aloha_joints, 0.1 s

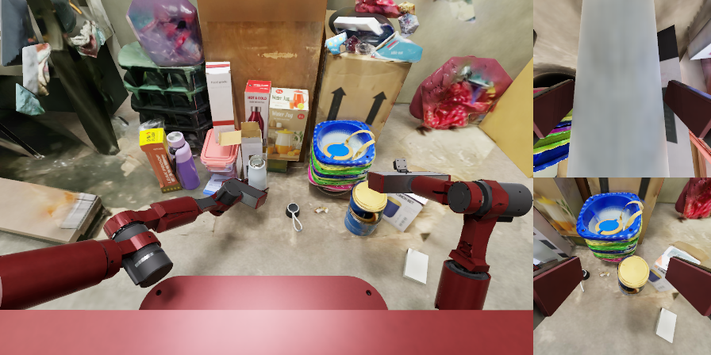R joints 119 -84 -85 -114 7 95 -3, 565 -348 382, 74 0 -67, 1 -100 0, 86. L joints -128 -113 132 -11 -83 -8 -115, 746 34 107, 73 -41 -54, 49 87 1, 92. Torso joints 40. Base. Camera 91 -2 931, 65 0 -76, 0 -100 1
[-2.232, -1.975, 2.312, -0.186, -1.454, -0.146, -1.999, 1.00, 2.070, -1.473, -1.476, -1.985, 0.125, 1.652, -0.054, 0.94, 0.040, 0.000, 0.000, 0.000]

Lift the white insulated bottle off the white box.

[-2.234, -1.976, 2.312, -0.184, -1.455, -0.146, -1.999, 1.00, 2.076, -1.475, -1.476, -1.989, 0.123, 1.660, -0.054, 0.92, 0.038, 0.000, 0.000, -0.001]
